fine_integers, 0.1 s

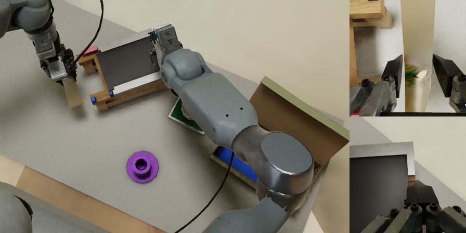R 586 68 175, 40 41 -82, 70 -71 0, 0. L 391 272 142, -22 -22 -95, -69 72 -1, 37. Camera 140 -180 1380, 22 10 -97, 41 -91 0
58591,6819,17460,-25841,-10626,-8081,0,39075,27246,14203,10608,-26399,1818,3678

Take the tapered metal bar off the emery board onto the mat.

58832,6521,17530,-25904,-10545,-8099,0,38265,29455,8189,10722,-26316,1784,0
